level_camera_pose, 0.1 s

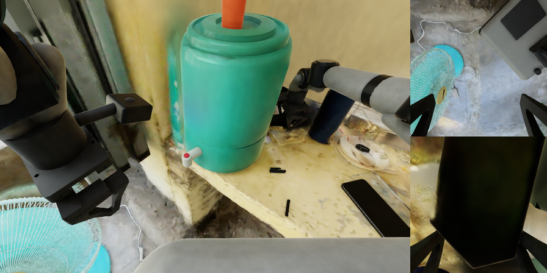R 296 482 564, -1 100 0, -12 0 99, 72. L -156 251 153, 1 100 8, 72 5 -69, 89. Base. Camera 500, 0 71 71, 100 0 0
R574621391499600500488500599072 L461563288501600508572505431089 B500500500

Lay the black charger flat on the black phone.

R574615391500600500489500599047
